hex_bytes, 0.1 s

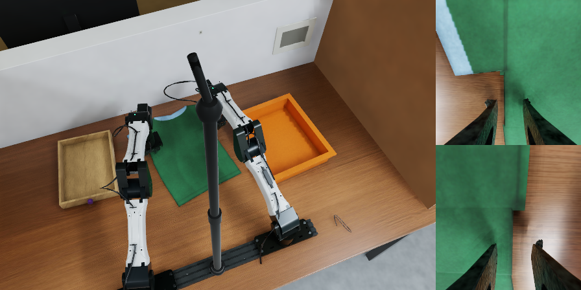R -15 1163 839, -3 100 6, 92 0 38, 28. L -273 1169 720, -1 100 6, 90 -2 44, 27. Camera 1187, 0 84 54, 100 0 0

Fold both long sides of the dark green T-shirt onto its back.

7FE800806800800800BC6800800805800800800BC1
